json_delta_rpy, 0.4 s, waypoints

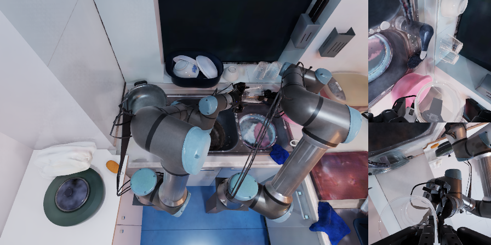R 430 -334 219, -18 98 11, -90 -21 39, 7. L 445 -270 211, 52 -74 -42, 66 4 75, 88. Camera -168 42 1004, 48 1 -87, 4 -100 1

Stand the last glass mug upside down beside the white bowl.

{"right": {"position": {"x": 0.0, "y": 0.1, "z": -0.3}, "rotation": {"roll": -0.4, "pitch": 0.0, "yaw": 0.0}, "grip": 0.00}, "left": {"position": {"x": 0.4, "y": 0.2, "z": 0.0}, "rotation": {"roll": 0.5, "pitch": -0.8, "yaw": 0.2}, "grip": 0.52}}
